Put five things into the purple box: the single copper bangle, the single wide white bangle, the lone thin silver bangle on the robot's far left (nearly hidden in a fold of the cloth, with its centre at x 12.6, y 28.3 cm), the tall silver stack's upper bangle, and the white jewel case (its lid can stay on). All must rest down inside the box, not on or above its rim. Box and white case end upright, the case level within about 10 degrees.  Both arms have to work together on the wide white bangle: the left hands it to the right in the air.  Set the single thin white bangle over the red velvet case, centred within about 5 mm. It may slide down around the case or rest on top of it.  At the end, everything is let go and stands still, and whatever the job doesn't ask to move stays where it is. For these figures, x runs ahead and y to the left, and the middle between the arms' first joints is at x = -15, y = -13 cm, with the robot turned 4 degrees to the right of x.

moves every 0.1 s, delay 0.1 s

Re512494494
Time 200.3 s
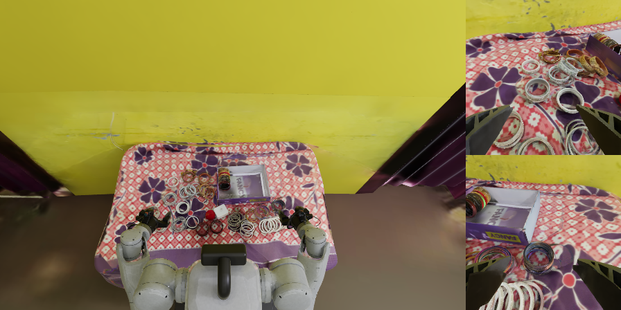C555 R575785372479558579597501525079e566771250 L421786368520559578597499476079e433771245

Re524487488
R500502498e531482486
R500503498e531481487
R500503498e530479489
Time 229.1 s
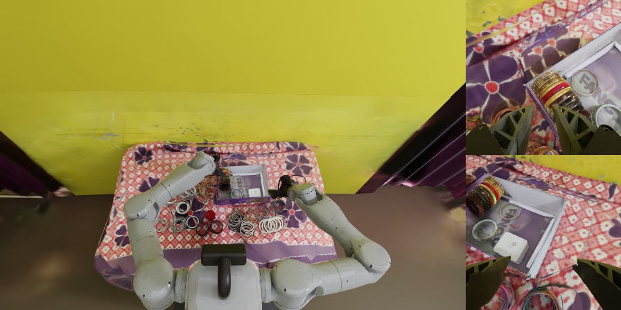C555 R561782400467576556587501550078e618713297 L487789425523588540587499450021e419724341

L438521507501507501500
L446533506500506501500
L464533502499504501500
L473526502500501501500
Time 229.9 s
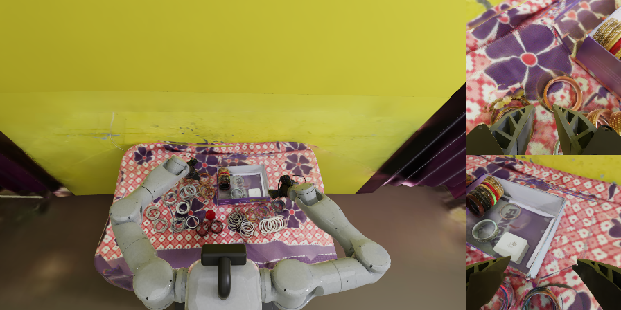C555 R561782400467576556587501550078e618713297 L457803428529588538580500439021e408721335

hold
L505508504
L509516508
L510524509
L508526510
L505521507
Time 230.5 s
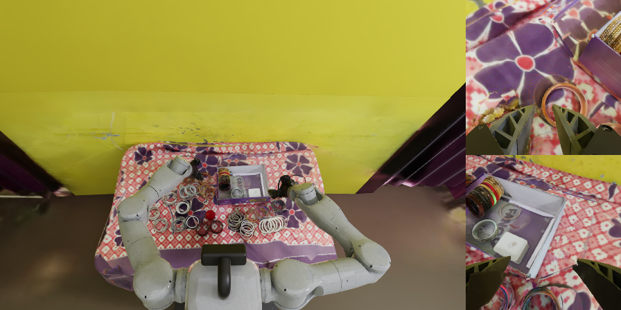C555 R561782400467576556587501550078e618713297 L460809431529588538579500439021e413724338

L503514505
L500507503499500501479
L500503501499500500479
L499501500500500500490
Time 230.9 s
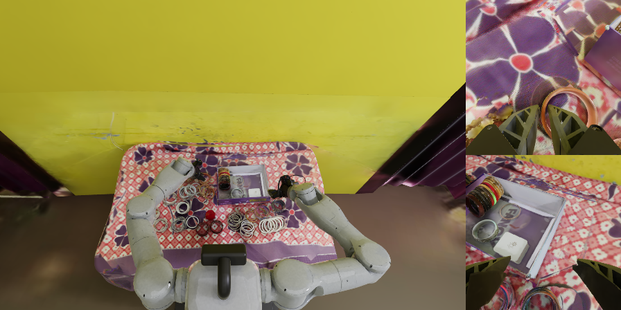C555 R561782400467576556587501550078e618713297 L462814433529588537579500439008e418726340

L498500500500500500494
L499501500500500501494
L499501500500499501494
hold
hold
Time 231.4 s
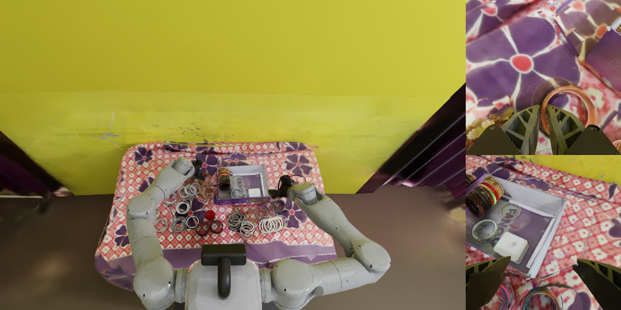C555 R561782400467576556587501550078e618713297 L462814433529588537579500439006e418726340

L499501499
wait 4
L499490499
L499479499
L501460503
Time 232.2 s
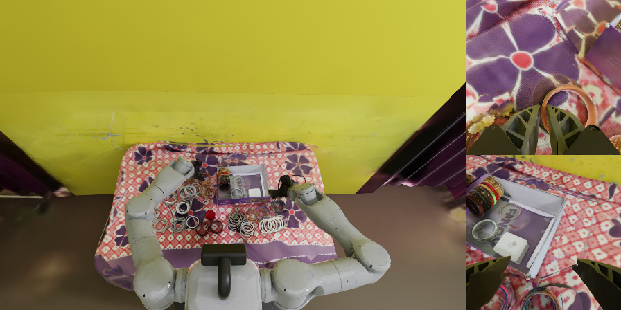C555 R561782400467576556587501550078e618713297 L461813432528589536580500440006e417725340

L503448504
L503454505
L503465504
L502482502
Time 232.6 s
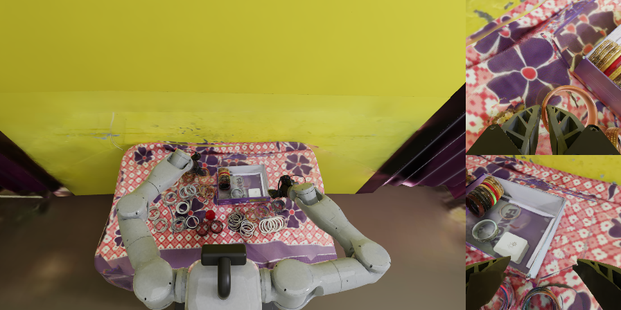C555 R561782400467576556587501550078e618713297 L461797433528589536580500440006e413719339

L502491503
L501497502
L501497501
L501497501
L501497502
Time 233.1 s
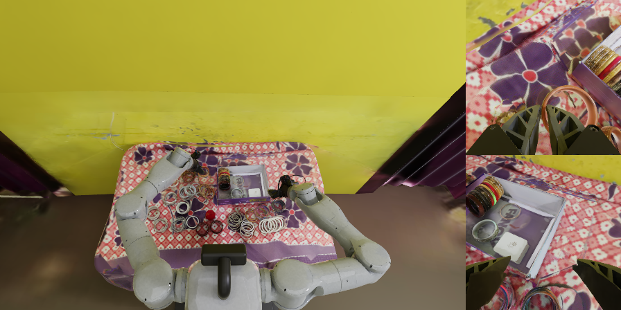C555 R561782400467576556587501550078e618713297 L461795433528589537580500440006e412717338

L501497502
L501497502
L502497501
L502497501
L502497502
L501497502
L501497502
L502497501
L511493499501498499495
L519488497500495499495
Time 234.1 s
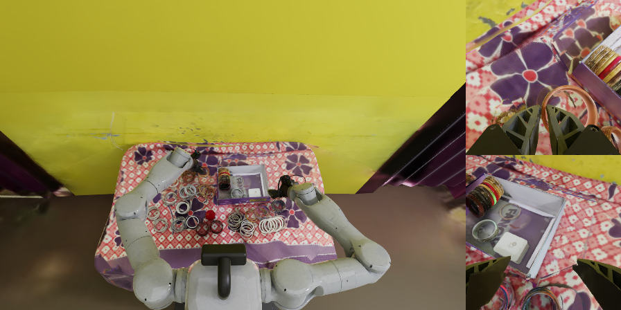C555 R561782400467576556587501550078e618713297 L461794433527589537580500440006e412718338

L537483491500489499495
L549479489501483499495
L565483483500480498495
L570488481500478499495e538506516
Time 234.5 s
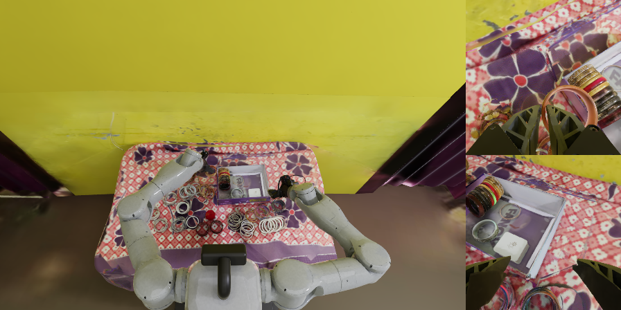C555 R561782400467576556587501550078e618713297 L473789430520589542590501456006e416721340

L575493478499475499495e550504518
L574496476499476501495e560507516
L568504479499478500495
L560512483499478499495
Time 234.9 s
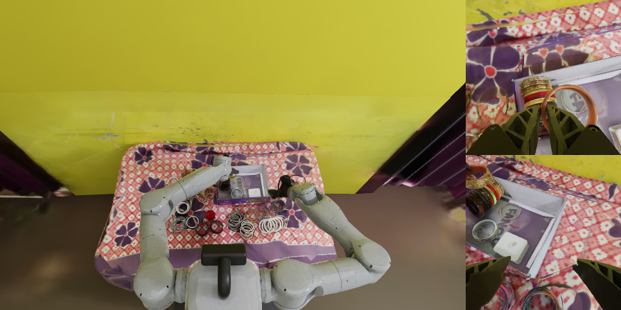C555 R561782400467576556587501550078e618713297 L500788423504589546599501489006e434725345

L539533489500484500495
L522549494500491500495
L504549498499495500494
L502537499
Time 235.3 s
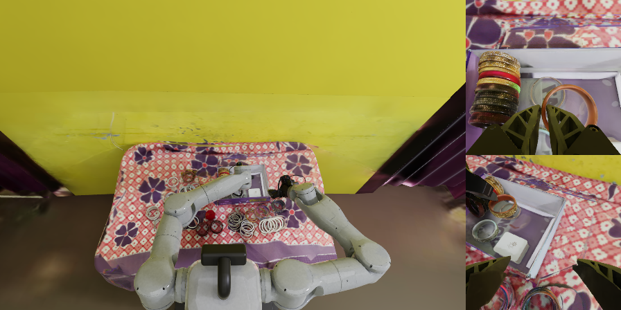C555 R561782400467576556587501550078e618713297 L515801419496589545600500509006e453732345

L499524502
L500517500
L501507501501500500514
L501502501501500500509
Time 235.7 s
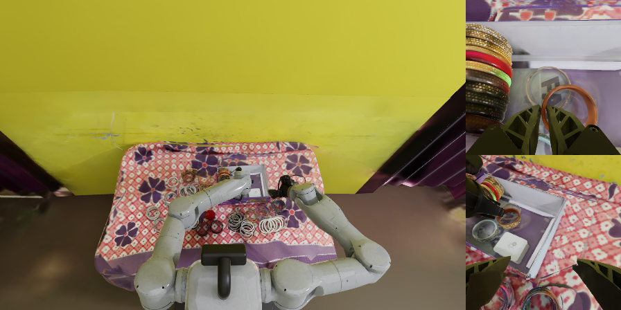C555 R561782400467576556587501550078e618713297 L515811419496589545600500509006e456735343

L502499502500500500506
L502499502
L502498501
L501497501
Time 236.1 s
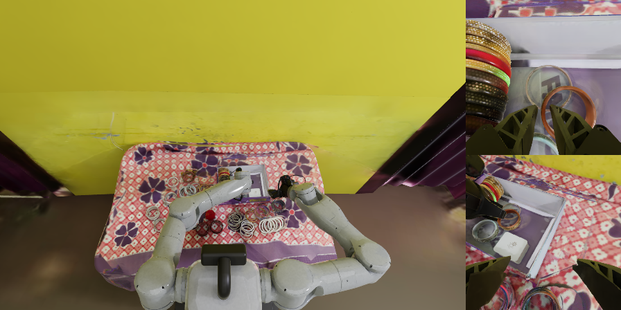C555 R561782400467576556587501550078e618713297 L515812419495589544600501509015e457736343

L501497501
L500498502
L501498502
L501497502
L501497502
L501497502
L502497502
L502498502
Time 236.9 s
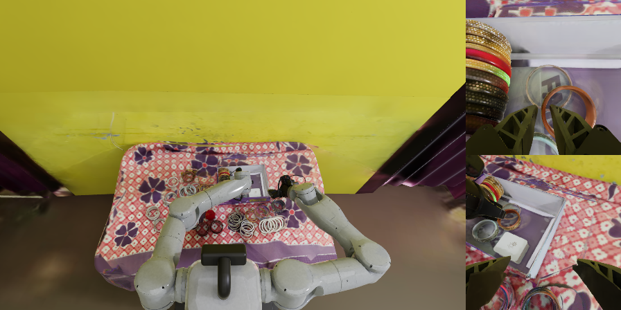C555 R561782400467576556587501550078e618713297 L514812419495589544600501509015e457736343

L501498501
hold
hold
hold
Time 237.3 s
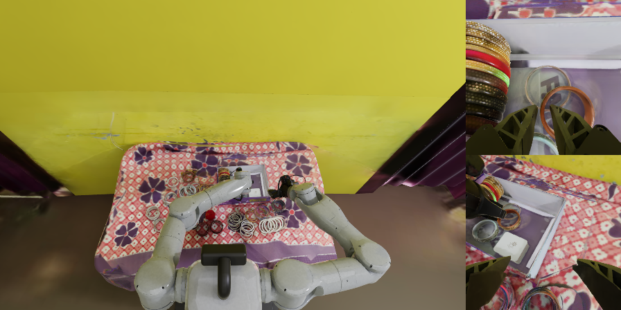C555 R561782400467576556587501550078e618713297 L515812419496589545600500509015e456735343

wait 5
L500490499
L500480498
L501461498
L500448496
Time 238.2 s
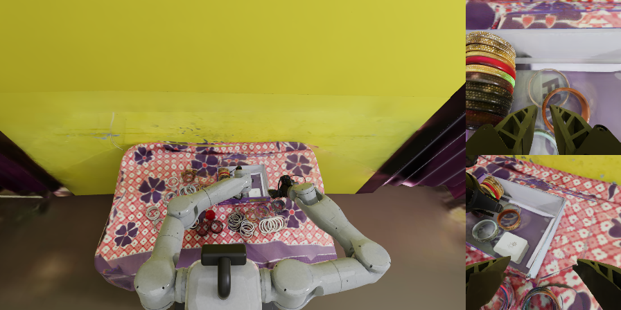C555 R561782400467576556587501550078e618713297 L514806418495590544600501510015e453733344

L481451499501503499500
L461462501501505499500
L442484503500507500500
L442497503500511500500
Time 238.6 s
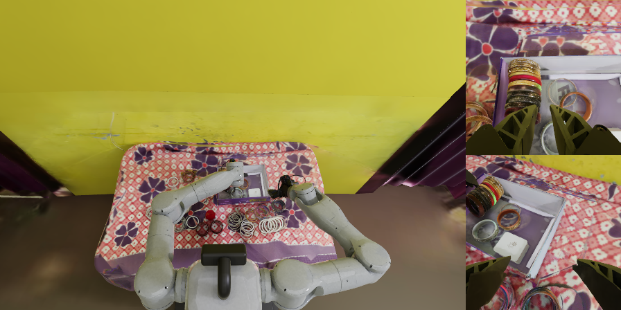C555 R561782400467576556587501550079e618713297 L503789418498589545600500505015e439728345

L437505503500511500509
L437506502499512500509
L437507501499512501505
L437507502499511501500e456499475
